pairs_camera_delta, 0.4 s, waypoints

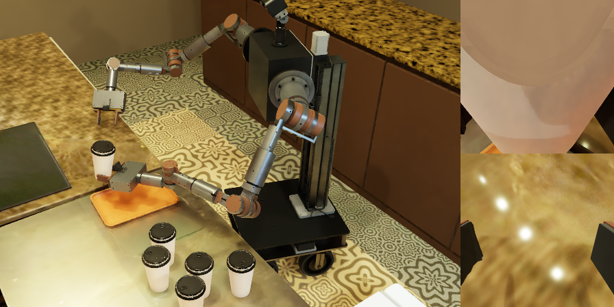R -567 -144 2414, -7 98 -18, -100 -6 7, 72. L -488 75 2048, -95 -13 28, 31 -51 80, 67. Base. Camera 1338, 0 -83 -56

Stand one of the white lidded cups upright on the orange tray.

R: position x=-1 y=+0 z=+0 grip=+1 | L: position x=+18 y=+57 z=+2 rotation rx=+0.0 ry=-3.2 rz=-10.4 grip=-2 | base forward=+0 left=+0 turn_left=+0.0
